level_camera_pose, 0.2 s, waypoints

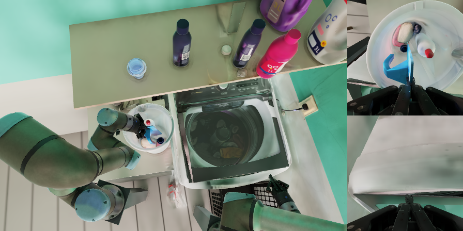R 533 1290 47, -14 57 81, -99 0 -17, 0. L -150 1125 291, 41 91 9, -20 -1 98, 1. Camera 757, -1 95 30, 100 1 0
R633823262486557581401500483000 L462781323541591509480499598001

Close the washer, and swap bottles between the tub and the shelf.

R633823262486557581401501483000 L452766318545586523488481597000
